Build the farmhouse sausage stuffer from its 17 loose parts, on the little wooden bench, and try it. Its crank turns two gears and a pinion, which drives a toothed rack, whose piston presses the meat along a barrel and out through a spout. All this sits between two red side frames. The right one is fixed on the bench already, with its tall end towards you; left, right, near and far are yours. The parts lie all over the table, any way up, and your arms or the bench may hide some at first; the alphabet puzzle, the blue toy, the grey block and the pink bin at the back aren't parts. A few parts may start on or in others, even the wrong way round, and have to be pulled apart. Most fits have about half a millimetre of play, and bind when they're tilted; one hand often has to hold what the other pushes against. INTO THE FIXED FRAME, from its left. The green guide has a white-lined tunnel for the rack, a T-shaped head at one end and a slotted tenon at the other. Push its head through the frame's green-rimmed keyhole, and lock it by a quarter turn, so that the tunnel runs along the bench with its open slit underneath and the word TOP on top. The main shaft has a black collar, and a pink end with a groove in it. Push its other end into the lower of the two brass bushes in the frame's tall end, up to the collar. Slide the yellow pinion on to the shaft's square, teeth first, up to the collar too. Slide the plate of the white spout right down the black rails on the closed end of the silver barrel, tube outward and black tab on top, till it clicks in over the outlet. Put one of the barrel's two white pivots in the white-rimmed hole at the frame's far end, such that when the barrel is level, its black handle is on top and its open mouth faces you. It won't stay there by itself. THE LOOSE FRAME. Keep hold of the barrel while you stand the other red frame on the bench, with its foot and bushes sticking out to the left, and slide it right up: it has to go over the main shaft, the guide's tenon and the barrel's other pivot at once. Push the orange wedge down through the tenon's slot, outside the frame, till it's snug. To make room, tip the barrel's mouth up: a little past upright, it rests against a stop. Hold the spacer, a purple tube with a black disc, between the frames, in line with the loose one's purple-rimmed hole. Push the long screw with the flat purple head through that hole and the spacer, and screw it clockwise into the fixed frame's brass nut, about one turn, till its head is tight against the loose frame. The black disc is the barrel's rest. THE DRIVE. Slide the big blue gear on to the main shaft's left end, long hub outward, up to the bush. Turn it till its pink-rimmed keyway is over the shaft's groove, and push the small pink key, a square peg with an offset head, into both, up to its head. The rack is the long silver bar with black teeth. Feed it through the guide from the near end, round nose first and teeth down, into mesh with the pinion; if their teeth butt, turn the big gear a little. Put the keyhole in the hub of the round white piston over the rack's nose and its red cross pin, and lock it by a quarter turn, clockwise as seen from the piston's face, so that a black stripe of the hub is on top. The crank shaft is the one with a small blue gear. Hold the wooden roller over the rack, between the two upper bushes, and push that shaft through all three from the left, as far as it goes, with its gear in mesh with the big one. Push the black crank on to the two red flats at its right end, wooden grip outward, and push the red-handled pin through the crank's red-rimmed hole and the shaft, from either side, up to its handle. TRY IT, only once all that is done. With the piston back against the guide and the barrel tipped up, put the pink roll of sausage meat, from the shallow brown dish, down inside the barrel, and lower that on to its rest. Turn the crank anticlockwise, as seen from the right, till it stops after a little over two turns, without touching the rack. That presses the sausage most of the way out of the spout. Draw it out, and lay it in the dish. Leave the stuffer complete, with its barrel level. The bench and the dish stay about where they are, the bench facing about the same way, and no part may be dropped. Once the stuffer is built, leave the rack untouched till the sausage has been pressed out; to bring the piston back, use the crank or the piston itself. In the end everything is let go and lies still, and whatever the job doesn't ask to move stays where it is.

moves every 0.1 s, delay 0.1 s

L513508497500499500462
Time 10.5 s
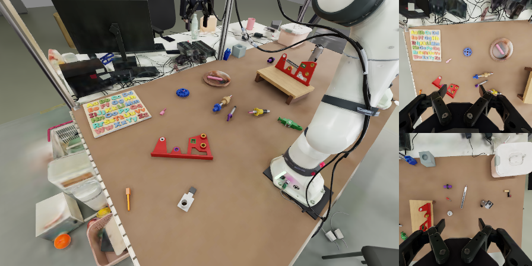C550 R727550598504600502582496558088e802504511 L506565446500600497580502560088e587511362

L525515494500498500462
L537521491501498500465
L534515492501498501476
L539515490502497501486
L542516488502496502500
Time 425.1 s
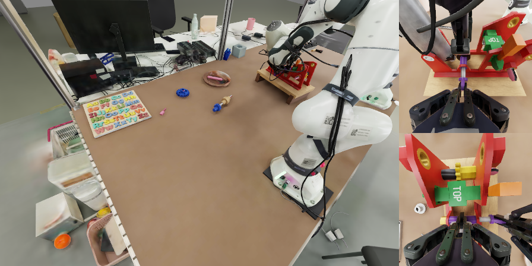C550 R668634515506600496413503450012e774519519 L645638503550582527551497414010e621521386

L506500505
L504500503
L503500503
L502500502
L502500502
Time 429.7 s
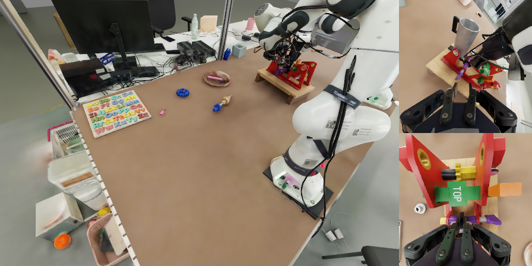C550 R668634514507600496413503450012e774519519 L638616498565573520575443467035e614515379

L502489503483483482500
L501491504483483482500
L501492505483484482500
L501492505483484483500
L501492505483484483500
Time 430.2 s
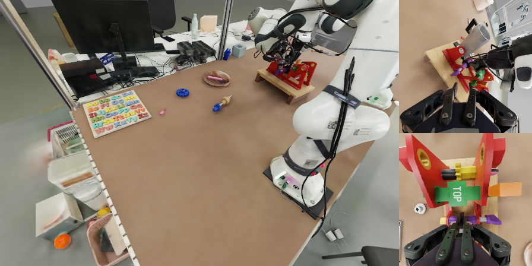C550 R668634514507600496413503450012e774519519 L638614497573565520567426498035e612516380

L501492505483484482500
L501492505483485482500
L500492505483485482500
L500493505483485482500
L500492504483485482500
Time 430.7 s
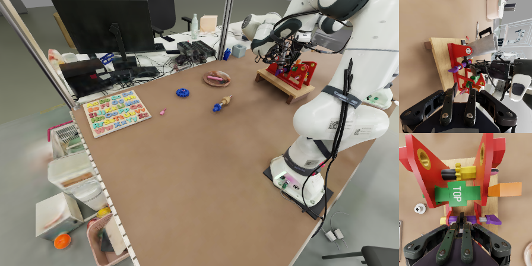C550 R668634515507600496413503450012e774519519 L638614497580556521550418528035e610517382

L500493504484486481500
L499493503484486481500
L499494502483486481500
L499495501483486481500
L500495500483486480500
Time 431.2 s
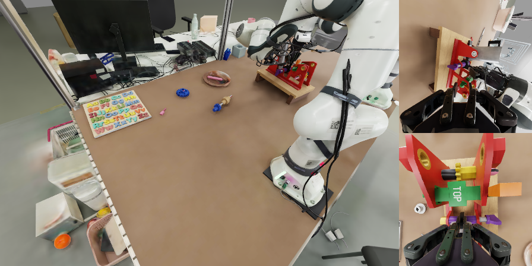C550 R668634515507600496413503450012e774519519 L637614498585546525527420554035e608519384

L500495500483486480500
L500498501484487480500
L500499501484487480500
L500502501484487479500
L499505502484487479500
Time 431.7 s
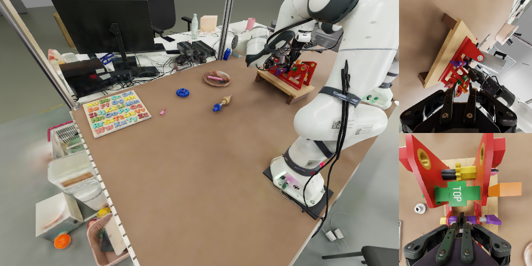C550 R668634515507600496413503450012e774519519 L636615497589534530501433574035e606521386

L499508502484488479500
L498510502484488479500
L498512503485488478500
L498514503485488478500
L497516503485488478500
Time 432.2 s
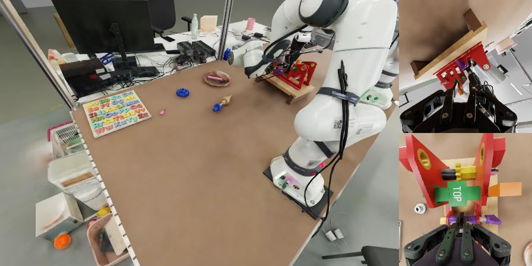C550 R668634515507600496413503450012e774519519 L636622496591522536477454586035e603525390

L497518504485488478500
L496518504486489479500
L496517505488490481500
L496513505491491483500
L496509506493492486500
